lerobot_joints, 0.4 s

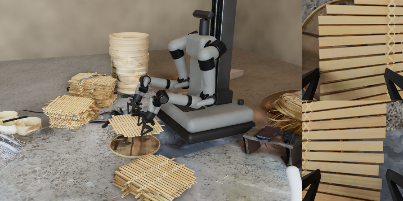R joints 25 7 4 -131 16 77 2, 445 -175 122, 49 17 -86, -4 -97 -22, 90. L joints 18 4 -10 -122 11 75 3, 474 75 125, 45 -27 -85, -15 -96 22, 90. Torso joints 11. Base. Camera 1061 1624 908, -37 -87 -34, -92 39 0
{"right_j1.pos": 25.2, "right_j2.pos": 6.6, "right_j3.pos": 4.1, "right_j4.pos": -131.0, "right_j5.pos": 15.9, "right_j6.pos": 76.8, "right_j7.pos": 1.6, "right_grip.pos": 100, "left_j1.pos": 18.3, "left_j2.pos": 3.6, "left_j3.pos": -10.5, "left_j4.pos": -122.1, "left_j5.pos": 10.8, "left_j6.pos": 75.5, "left_j7.pos": 2.8, "left_grip.pos": 100, "t1.pos": 10.9, "forward.pos": 0.0, "left.pos": 0.0, "turn_left.pos": 0.0}

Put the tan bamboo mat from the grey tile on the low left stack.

{"right_j1.pos": 25.2, "right_j2.pos": 6.5, "right_j3.pos": 4.1, "right_j4.pos": -131.0, "right_j5.pos": 15.9, "right_j6.pos": 76.8, "right_j7.pos": 1.6, "right_grip.pos": 99, "left_j1.pos": 18.2, "left_j2.pos": 3.6, "left_j3.pos": -10.5, "left_j4.pos": -122.1, "left_j5.pos": 10.8, "left_j6.pos": 75.6, "left_j7.pos": 2.8, "left_grip.pos": 99, "t1.pos": 10.9, "forward.pos": 13.4, "left.pos": 7.1, "turn_left.pos": 2.2}
